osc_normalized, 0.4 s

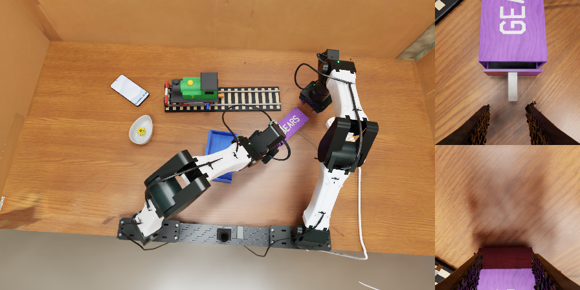R 474 -305 62, 4 -4 -100, -70 -71 0, 40. L 316 -142 55, 42 -39 -82, -70 -72 -1, 30. Camera 28 31 901, 31 1 -95, 5 -100 1

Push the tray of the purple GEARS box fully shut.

[0.002, 0.010, -0.036, -0.003, -0.004, 0.000, 0.16, -0.001, -0.010, -0.030, 0.003, -0.001, 0.002, 0.37]
